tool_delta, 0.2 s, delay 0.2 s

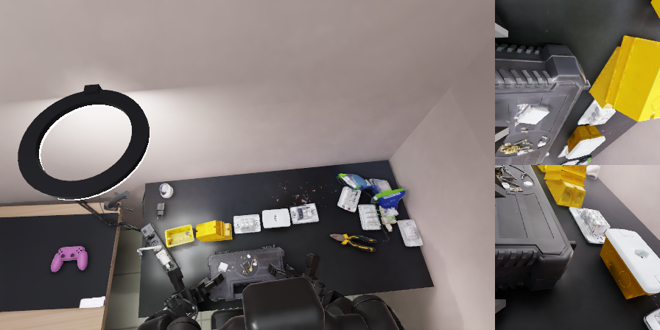R 98 1258 195, -59 57 58, 73 68 7, 93. L -150 1256 151, 57 57 59, 66 -74 7, 85. Camera 1298, -2 89 46, 100 2 0

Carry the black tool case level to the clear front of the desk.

R541491450500500500499 L534514445500500500499
